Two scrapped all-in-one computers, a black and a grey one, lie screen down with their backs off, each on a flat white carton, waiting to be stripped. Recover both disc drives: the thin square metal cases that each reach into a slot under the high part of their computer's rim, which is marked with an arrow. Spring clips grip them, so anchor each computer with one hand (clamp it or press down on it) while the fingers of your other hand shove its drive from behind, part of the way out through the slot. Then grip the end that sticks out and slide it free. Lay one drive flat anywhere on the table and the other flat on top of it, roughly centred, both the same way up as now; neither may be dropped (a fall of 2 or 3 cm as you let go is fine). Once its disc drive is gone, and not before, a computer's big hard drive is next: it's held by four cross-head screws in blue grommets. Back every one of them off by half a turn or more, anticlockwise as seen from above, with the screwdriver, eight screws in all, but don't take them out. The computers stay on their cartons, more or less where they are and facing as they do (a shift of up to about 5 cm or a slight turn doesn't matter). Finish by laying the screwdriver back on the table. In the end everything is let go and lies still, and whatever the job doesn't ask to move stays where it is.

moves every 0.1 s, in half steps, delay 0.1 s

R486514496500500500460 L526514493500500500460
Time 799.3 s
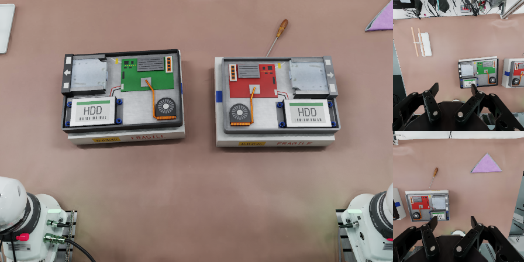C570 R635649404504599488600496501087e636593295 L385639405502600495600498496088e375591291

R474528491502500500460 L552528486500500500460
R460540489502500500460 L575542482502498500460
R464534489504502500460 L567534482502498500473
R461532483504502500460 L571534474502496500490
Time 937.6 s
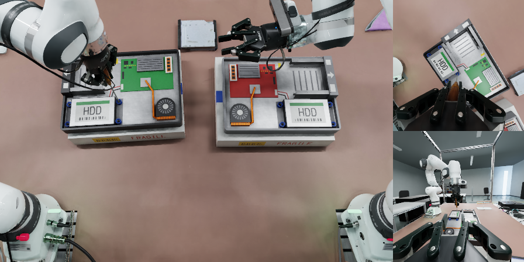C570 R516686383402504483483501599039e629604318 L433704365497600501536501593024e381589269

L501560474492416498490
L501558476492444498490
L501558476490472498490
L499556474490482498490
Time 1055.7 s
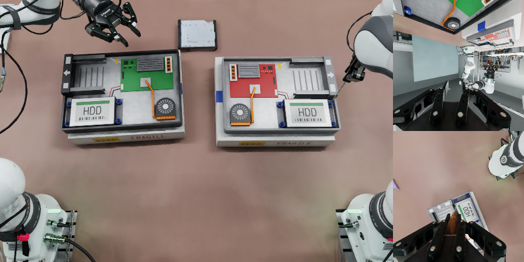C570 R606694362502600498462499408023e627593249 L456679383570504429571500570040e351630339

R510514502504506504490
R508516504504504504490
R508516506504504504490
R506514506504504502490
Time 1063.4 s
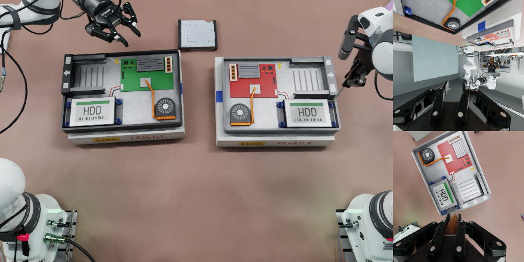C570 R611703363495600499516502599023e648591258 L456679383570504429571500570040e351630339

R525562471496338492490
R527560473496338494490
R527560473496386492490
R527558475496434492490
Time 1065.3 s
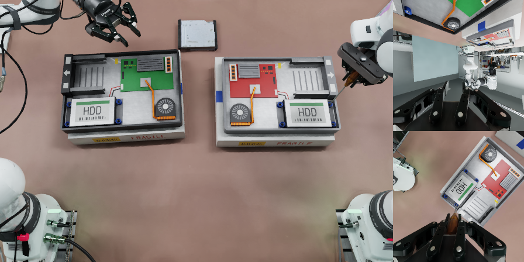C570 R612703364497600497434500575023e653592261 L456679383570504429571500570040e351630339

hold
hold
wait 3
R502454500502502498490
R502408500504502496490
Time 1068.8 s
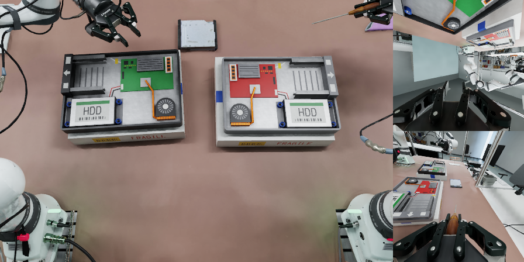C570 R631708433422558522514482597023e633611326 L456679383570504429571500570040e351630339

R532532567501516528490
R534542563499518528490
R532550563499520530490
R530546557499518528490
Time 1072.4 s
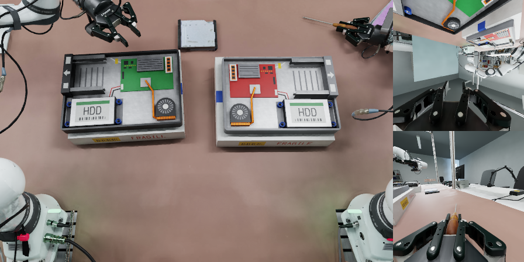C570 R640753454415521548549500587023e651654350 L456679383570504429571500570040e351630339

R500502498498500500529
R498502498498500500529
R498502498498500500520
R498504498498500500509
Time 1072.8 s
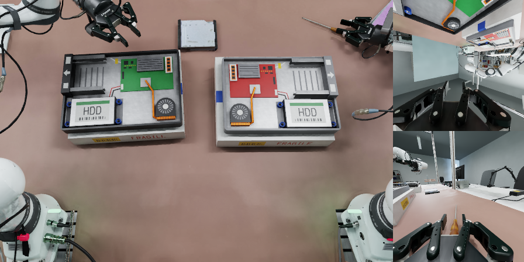C570 R640753454415520548549500587052e651654350 L456679383570504429571500570040e351630339

R498504498
hold
hold
hold
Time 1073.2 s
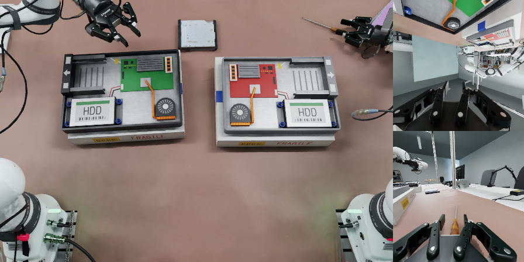C570 R639753454415521548549500587052e651655350 L456679383570504429571500570040e351630339

hold
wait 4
R506468498
R514438494
R518396489
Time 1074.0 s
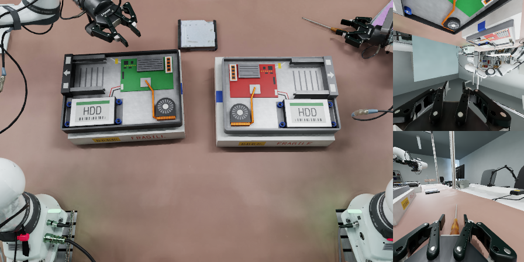C570 R640752454415521548549500587052e651653350 L456679383570504429571500570040e351630339

R522362485
R519336475
R515326468
R511324462
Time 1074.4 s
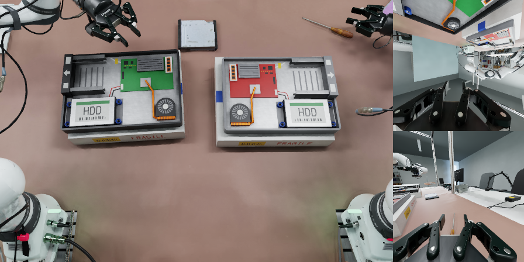C570 R645732456415519549550500587052e651642346 L456679383570504429571500570040e351630339

R509326458
R501380460
R495432464
R491478468
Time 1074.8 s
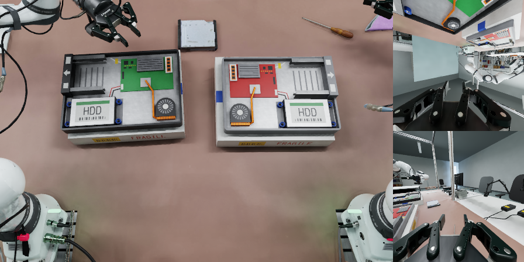C570 R647710454415519549550500587052e650629340 L456679383570504429571500570040e351630339

R489506474
R491508482
R496498492
R500490500
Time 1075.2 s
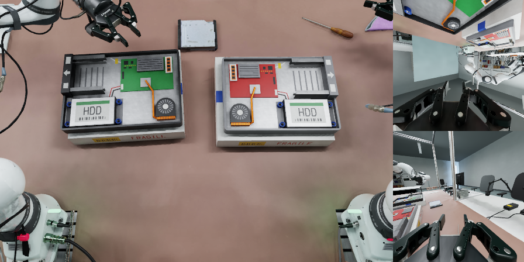C570 R646712450414520547549502587052e650626339 L456679383570504429571500570040e351630339

R502488504
R502492504
R502498502
hold
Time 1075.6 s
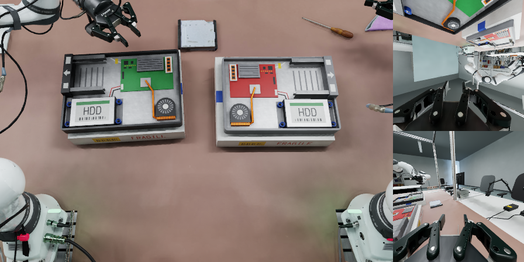C570 R646710450415521548549501587052e649625338 L456679383570504429571500570040e351630339

R502504500
R502502502
R504500502
R504500502
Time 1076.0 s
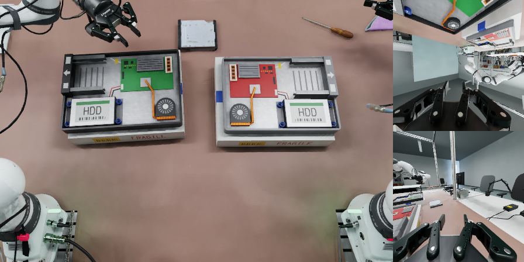C570 R645711450415521548549500587052e649625338 L456679383570504429571500570040e351630339

R504500502
hold
hold
hold
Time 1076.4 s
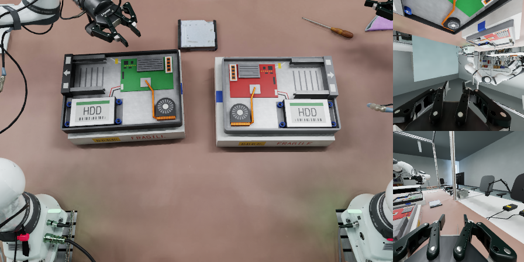C570 R646711450415521548549500587052e650625338 L456679383570504429571500570040e351630339

hold
hold
hold
hold
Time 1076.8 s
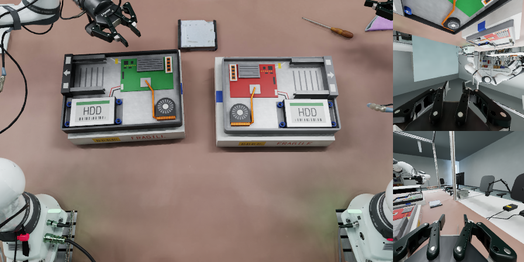C570 R646711450415521548549500587052e650625338 L456679383570504429571500570040e351630339

hold
hold
hold
hold
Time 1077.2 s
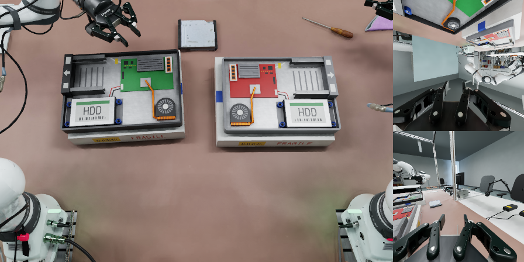C570 R646710450415521548549500587052e650625338 L456679383570504429571500570040e351630339

hold
hold
hold
hold
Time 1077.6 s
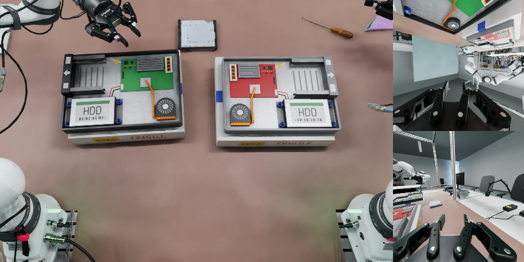C570 R646710450415521548549500587052e650625338 L456679383570504429571500570040e351630339

done
